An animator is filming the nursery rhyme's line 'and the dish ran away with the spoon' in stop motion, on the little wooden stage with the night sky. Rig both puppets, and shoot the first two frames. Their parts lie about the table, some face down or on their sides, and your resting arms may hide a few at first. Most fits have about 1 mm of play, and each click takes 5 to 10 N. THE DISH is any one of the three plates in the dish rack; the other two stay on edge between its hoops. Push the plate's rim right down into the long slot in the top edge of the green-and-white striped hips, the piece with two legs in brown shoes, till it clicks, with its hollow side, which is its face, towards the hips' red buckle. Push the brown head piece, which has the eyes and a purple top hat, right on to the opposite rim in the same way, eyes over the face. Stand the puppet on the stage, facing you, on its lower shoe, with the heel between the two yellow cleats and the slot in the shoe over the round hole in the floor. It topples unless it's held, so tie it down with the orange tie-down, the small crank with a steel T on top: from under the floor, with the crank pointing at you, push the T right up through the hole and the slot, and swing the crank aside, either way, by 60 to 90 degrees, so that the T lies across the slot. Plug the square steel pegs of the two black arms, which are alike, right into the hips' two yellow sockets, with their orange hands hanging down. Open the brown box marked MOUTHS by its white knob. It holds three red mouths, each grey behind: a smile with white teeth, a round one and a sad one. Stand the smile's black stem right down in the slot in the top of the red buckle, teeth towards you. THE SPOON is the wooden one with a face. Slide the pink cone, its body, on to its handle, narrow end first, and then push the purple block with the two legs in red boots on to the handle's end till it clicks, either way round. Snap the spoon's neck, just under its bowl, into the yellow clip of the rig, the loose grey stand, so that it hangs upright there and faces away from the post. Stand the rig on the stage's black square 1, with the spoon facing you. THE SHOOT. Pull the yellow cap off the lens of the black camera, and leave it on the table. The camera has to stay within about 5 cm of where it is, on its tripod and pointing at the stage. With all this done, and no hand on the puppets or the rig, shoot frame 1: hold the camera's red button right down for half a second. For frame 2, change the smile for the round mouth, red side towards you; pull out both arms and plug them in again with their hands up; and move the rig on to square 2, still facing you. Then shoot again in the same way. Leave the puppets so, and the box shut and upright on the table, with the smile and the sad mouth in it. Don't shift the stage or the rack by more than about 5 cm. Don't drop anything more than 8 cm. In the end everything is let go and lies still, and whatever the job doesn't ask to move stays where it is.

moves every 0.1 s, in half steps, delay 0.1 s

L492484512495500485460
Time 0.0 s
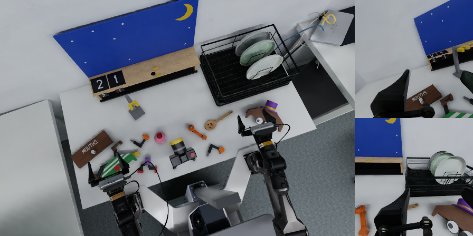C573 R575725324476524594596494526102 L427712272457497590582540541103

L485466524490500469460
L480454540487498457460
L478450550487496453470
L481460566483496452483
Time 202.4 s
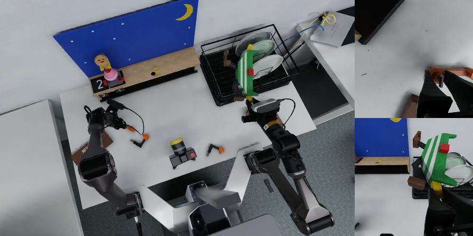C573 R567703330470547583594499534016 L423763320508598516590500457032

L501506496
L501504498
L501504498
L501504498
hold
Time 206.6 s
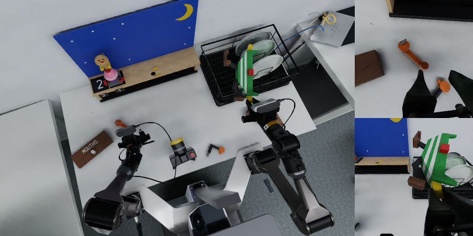C573 R567703330470547583594499534016 L446755306483576563595496531055

L492512493496496505500
L492512493496498505500
L495508496
L500504500
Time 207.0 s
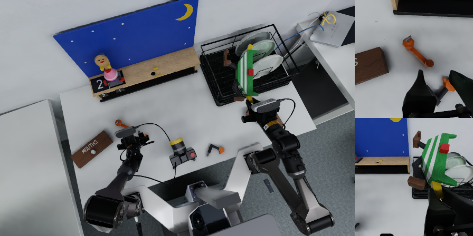C573 R567703330470547583594499534016 L444757304479576561594499533055

hold
L503500503
hold
L503500503
L503500503
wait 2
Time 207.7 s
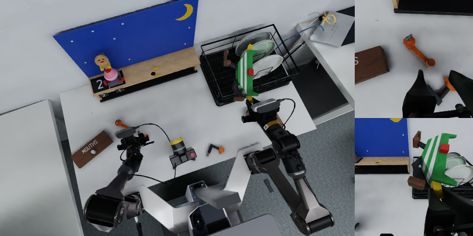C573 R567703330470547583594499534016 L444757304479577560594499534055

hold
hold
hold
L495512515499498502489
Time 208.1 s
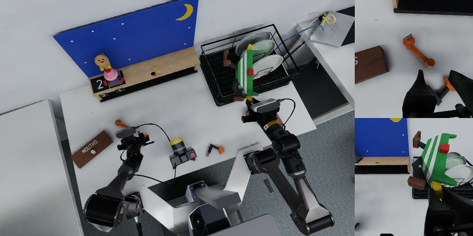C573 R567703330470547583594499534016 L444757304479577561594499534055

L491522525499498502489
L488522528501498503494
L489520526
L488516523
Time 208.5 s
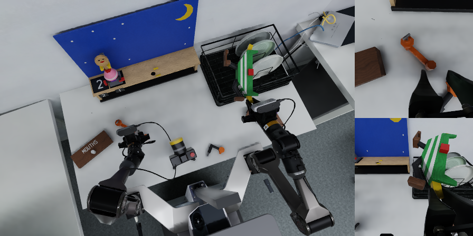C573 R567703330470547583594499534016 L443761307478577560594501533045

L489516519
L490512518
L489510513
L489508513
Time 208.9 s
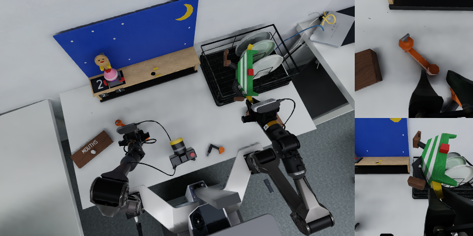C573 R567703330470547583594499534016 L443764310478577560594501533045

L489508513
L491510514
L492506510
L492502506
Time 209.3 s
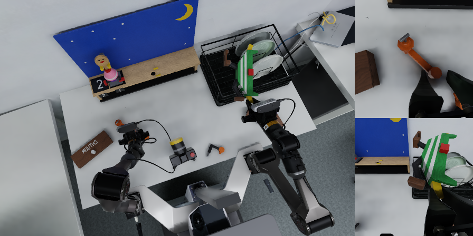C573 R567703330470547583594499534016 L442766311478577560594501533045

L492498504
L492496504
L492496504
L492498504
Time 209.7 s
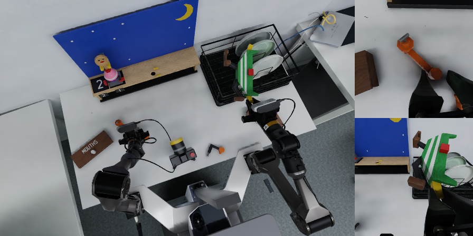C573 R567703330470547583594499534016 L442766312478577560594501533045

L495498502
hold
hold
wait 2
L498500499500498500460
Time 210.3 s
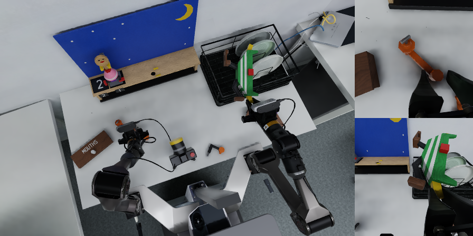C573 R567703330470547583594499534016 L441766312478577560594501534045

L498500499500498500460
L500500500500500500470
L501504496498500499481
L501504496498500499481
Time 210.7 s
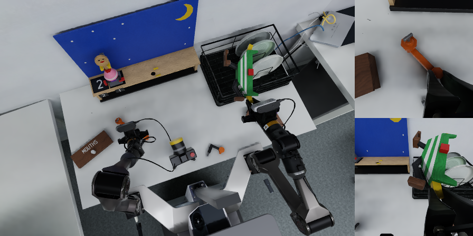C573 R567703330470547583594499534016 L441766312477576561594501534020

L501504496498500499481
L501502496
L501502496
L501502496
L503502497
L503502497
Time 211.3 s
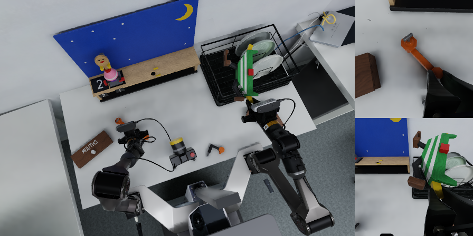C573 R567703330470547583594499534016 L441766312477576561594501534020

L501502498
hold
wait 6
R485476514510494497490
R469454527519486494490
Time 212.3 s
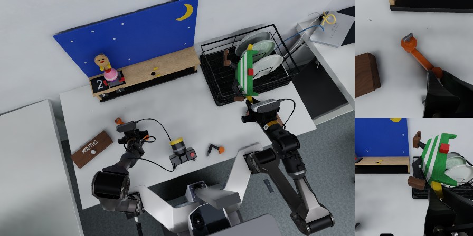C573 R567703330470547583594499534016 L441766312477576561594501535020

R462438535525484494490
R458424540532482494490
R458418542535482491490
R459422539535484491490
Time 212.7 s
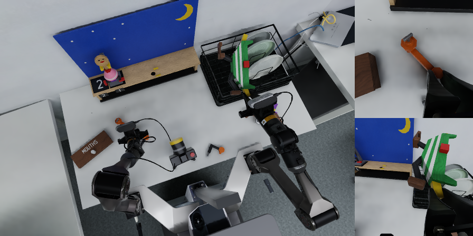C573 R561694337465537586590490542016 L441766312477576561594501535020

R455422537535484491490
R455420537535486491490
R460426535533488490490
R460424535536488489490
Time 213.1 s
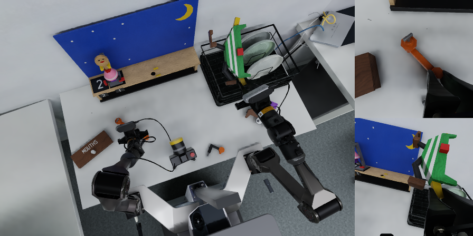C573 R555685343460526588586479546016 L441766312477576561594501535020

R460420535538488488490
R464430530534490488490
R462426529536490487490
R457424532539488484490
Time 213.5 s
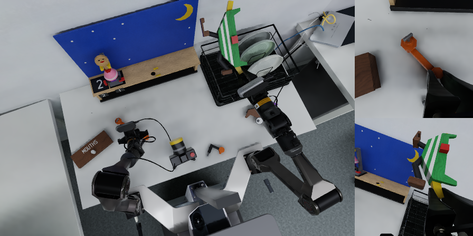C573 R549674350456511589582464545016 L441766312477576561594501535020

R464436525534490488490
R463438527535490485490
R462438531536490481490
R456436534540490476490
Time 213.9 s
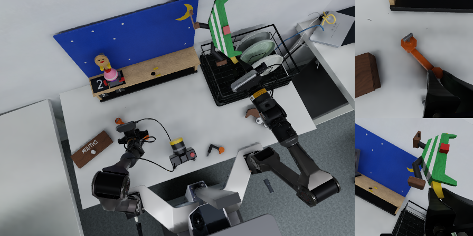C573 R543666356451500587575449542016 L441766312477576561594501535020

R458438536543490475490
R460448537542490472490 L498476499
R461456539540488470490 L497452501
R462470542537488466490 L504432512505506504490
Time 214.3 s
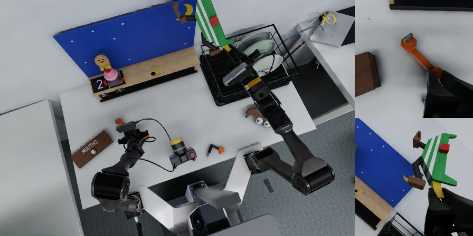C573 R536658363445489583563429532016 L442765310479579558594501533020

R463482544533486465490 L507416528511512506490
R466498548530486462490 L526424547515526505490
R472510550526488462490 L543436559515538505490
R476526551523488459490 L553454565514540503490
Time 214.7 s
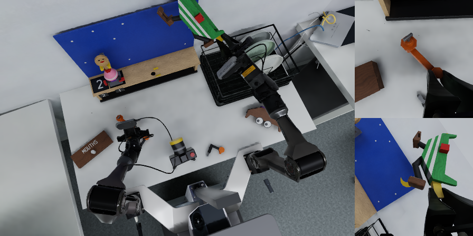C573 R530658372435488575542412522016 L446756314486577562598500522020

R479536554519488458490 L559462567512542502490
R485550554515488457490 L562472566506540500490
R489558555513488456490 L566478566504540501490
R497542539508492471490 L544482551504528501490
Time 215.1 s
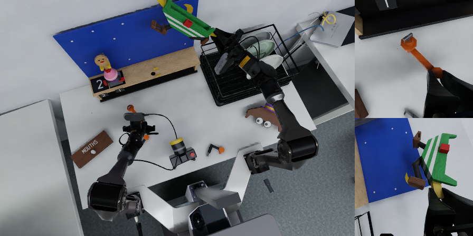C573 R526667380427498568516403515016 L456754323503576565600498498020

R498544537507492473490 L542482551504526501490
R497548539507490473490 L547484554504528501490
R498540535506492477490 L544484551504526501490
R494552536505492474490 L541484552503524503490
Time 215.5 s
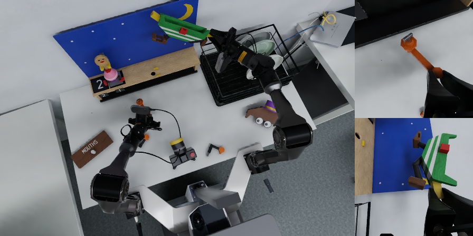C573 R525676386422508562499401511016 L463754329513578562599496484020

R489560537505490472490 L542486555503524503490
R491552533507490475490 L538484554503522503490
R481558529508488477490 L537482557503520503490
R474560527510484478490 L535480563505518504490
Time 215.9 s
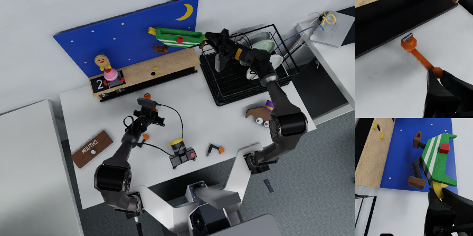C573 R522687390419519555483402507016 L469755335521579557596496471020

R471554524509484480490 L531480564507516505490
R457552515510482484490 L523478567508512507490
R447548507511480487490 L519476568508510507490
R440542502512480489490 L515474567510508508490
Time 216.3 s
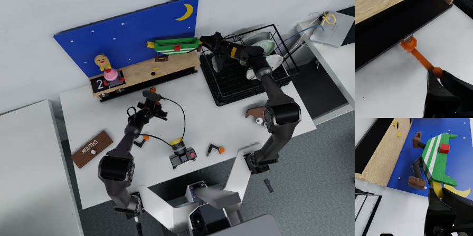C573 R517698393415525546471404499016 L473755343523581554593498463020

R451528500509486493490 L511474555511506506490
R460520499508490496490 L507474547511502504490
R466514499505492498490 L504474542510500501490
R470512500504494499490 L503474539510500501490
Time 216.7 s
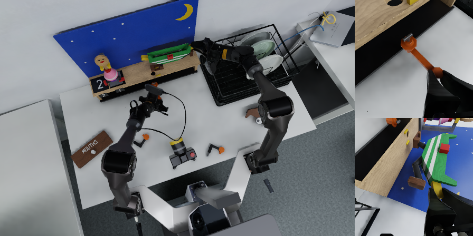C573 R509705392412527538467406491016 L473755348523581554592500461020

R474508502504496501490 L502474537510500501490
R478504501 L500474532510500501490
R484500503 L497474533511498500490
R488498504501502504490 L496474535511498500490
